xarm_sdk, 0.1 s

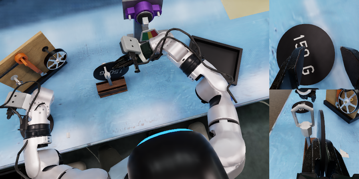R 335 45 148, -8 92 -40, 100 5 -8, 4. L 272 375 49, 2 59 -80, 94 -29 -19, 50. Camera 80 40 720, 27 -6 -96, -23 -97 0
right.set_servo_cartesian([335.1, 45.5, 148.2, -169.0, -66.3, 82.7])
right.set_gripper_position(46)
left.set_servo_cartesian([271.7, 374.7, 49.2, -166.7, -34.3, 65.0])
left.set_gripper_position(518)

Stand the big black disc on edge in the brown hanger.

right.set_servo_cartesian([334.1, 52.6, 144.5, -169.7, -65.7, 83.4])
right.set_gripper_position(0)
left.set_servo_cartesian([271.7, 374.9, 49.3, -166.7, -34.4, 65.0])
left.set_gripper_position(519)
